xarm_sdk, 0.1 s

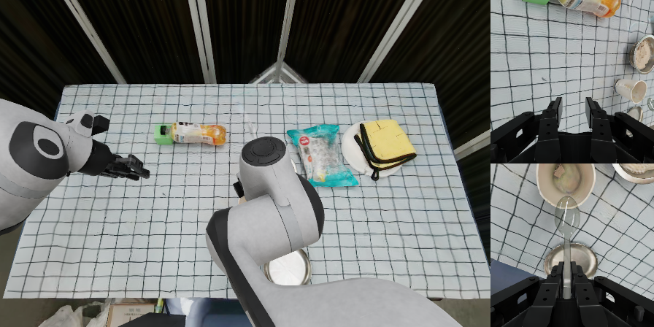R 334 -85 152, -24 -14 -96, 52 -85 -1, 8. L 449 260 192, 4 -47 -88, 6 -88 47, 30. Camera 239 -20 851, 36 2 -93, 6 -100 1
right.set_servo_cartesian([334.0, -85.4, 151.7, -179.7, 15.9, 31.5])
right.set_gripper_position(78)
left.set_servo_cartesian([448.7, 260.4, 192.1, 152.2, -0.2, 4.0])
left.set_gripper_position(297)

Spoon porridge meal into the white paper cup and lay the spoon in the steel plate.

right.set_servo_cartesian([326.0, -95.1, 142.3, -179.8, 6.8, 34.0])
right.set_gripper_position(0)
left.set_servo_cartesian([448.7, 260.5, 192.1, 152.1, -0.3, 4.1])
left.set_gripper_position(296)
